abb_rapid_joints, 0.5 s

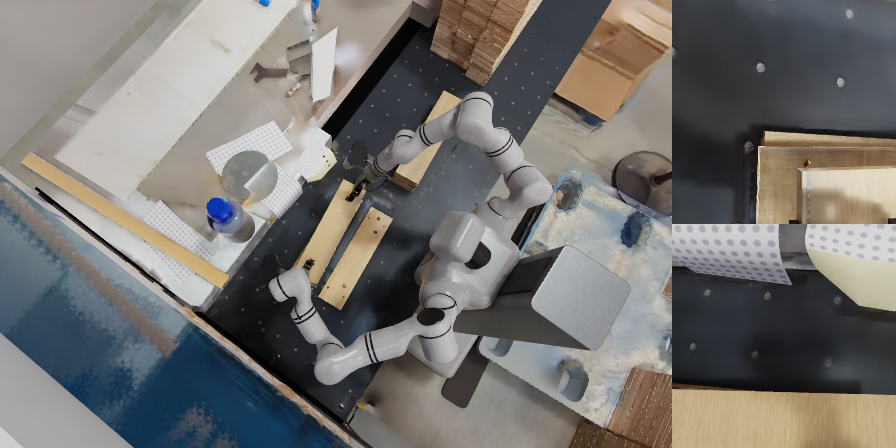R joints -61 -67 -32 -93 -5 -15 187, 400 -47 98, 26 30 -92, 22 -95 -24, 62. L joints -44 -68 98 78 98 100 -215, 364 271 100, 5 -20 -98, 15 -97 21, 62. Camera 210 329 1306, 14 -20 -97, -82 -57 0
T_ROB_R: MoveAbsJ [-60.8,-66.6,-31.5,-93.0,-5.0,-15.4,186.9], vmax, fine, tool0;
T_ROB_R: g_MoveTo 62.0;
T_ROB_L: MoveAbsJ [-43.9,-68.5,98.0,78.4,97.6,100.5,-214.5], vmax, fine, tool0;
T_ROB_L: g_MoveTo 62.0;

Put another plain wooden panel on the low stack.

T_ROB_R: MoveAbsJ [-58.3,-51.6,-33.3,-99.4,-7.5,-22.2,183.4], vmax, fine, tool0;
T_ROB_L: MoveAbsJ [-52.8,-67.8,96.3,84.5,92.4,106.1,-226.9], vmax, fine, tool0;
